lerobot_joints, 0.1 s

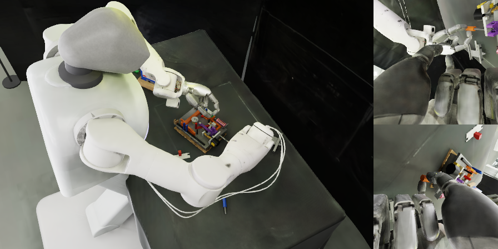R joints 75 -43 0 66 -96 31 15, 484 -178 58, -40 22 -89, -91 -20 36, 9, tips -44 -87 194, -42 -101 193, -27 -77 97, -8 -80 92, 11 -86 81. L joints 82 -36 -17 108 -43 -42 -22, 425 -76 178, 7 -87 -49, 92 25 -32, 15, tips -45 81 193, -45 104 192, -27 78 98, -5 79 94, 13 85 84. Camera -59 -776 1223, 29 53 -80, 89 -46 1
{"right_j1.pos": 75.5, "right_j2.pos": -42.8, "right_j3.pos": 0.4, "right_j4.pos": 65.9, "right_j5.pos": -95.6, "right_j6.pos": 31.4, "right_j7.pos": 14.7, "right_grip.pos": 10, "right_thumb_x.pos": -44.4, "right_thumb_y.pos": -86.8, "right_thumb_z.pos": 193.6, "right_index_x.pos": -41.7, "right_index_y.pos": -101.3, "right_index_z.pos": 193.1, "right_middle_x.pos": -27.2, "right_middle_y.pos": -76.9, "right_middle_z.pos": 96.7, "right_ring_x.pos": -7.6, "right_ring_y.pos": -79.5, "right_ring_z.pos": 91.6, "right_little_x.pos": 11.3, "right_little_y.pos": -86.4, "right_little_z.pos": 81.4, "left_j1.pos": 81.6, "left_j2.pos": -36.2, "left_j3.pos": -16.8, "left_j4.pos": 108.2, "left_j5.pos": -42.9, "left_j6.pos": -42.2, "left_j7.pos": -22.3, "left_grip.pos": 16, "left_thumb_x.pos": -44.5, "left_thumb_y.pos": 81.0, "left_thumb_z.pos": 192.8, "left_index_x.pos": -45.4, "left_index_y.pos": 103.7, "left_index_z.pos": 191.6, "left_middle_x.pos": -26.6, "left_middle_y.pos": 77.9, "left_middle_z.pos": 98.5, "left_ring_x.pos": -5.4, "left_ring_y.pos": 79.4, "left_ring_z.pos": 93.7, "left_little_x.pos": 12.5, "left_little_y.pos": 85.4, "left_little_z.pos": 84.2}

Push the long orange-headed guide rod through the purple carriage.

{"right_j1.pos": 75.7, "right_j2.pos": -42.2, "right_j3.pos": 0.4, "right_j4.pos": 66.0, "right_j5.pos": -95.2, "right_j6.pos": 32.3, "right_j7.pos": 13.8, "right_grip.pos": 0, "right_thumb_x.pos": -44.5, "right_thumb_y.pos": -86.6, "right_thumb_z.pos": 193.7, "right_index_x.pos": -41.8, "right_index_y.pos": -101.4, "right_index_z.pos": 193.2, "right_middle_x.pos": -27.2, "right_middle_y.pos": -76.9, "right_middle_z.pos": 96.7, "right_ring_x.pos": -7.5, "right_ring_y.pos": -79.5, "right_ring_z.pos": 91.7, "right_little_x.pos": 11.3, "right_little_y.pos": -86.4, "right_little_z.pos": 81.4, "left_j1.pos": 81.6, "left_j2.pos": -36.2, "left_j3.pos": -16.8, "left_j4.pos": 108.2, "left_j5.pos": -42.9, "left_j6.pos": -42.2, "left_j7.pos": -22.3, "left_grip.pos": 18, "left_thumb_x.pos": -44.2, "left_thumb_y.pos": 81.6, "left_thumb_z.pos": 192.6, "left_index_x.pos": -45.2, "left_index_y.pos": 103.0, "left_index_z.pos": 191.2, "left_middle_x.pos": -26.6, "left_middle_y.pos": 77.9, "left_middle_z.pos": 98.5, "left_ring_x.pos": -5.4, "left_ring_y.pos": 79.4, "left_ring_z.pos": 93.7, "left_little_x.pos": 12.5, "left_little_y.pos": 85.4, "left_little_z.pos": 84.2}
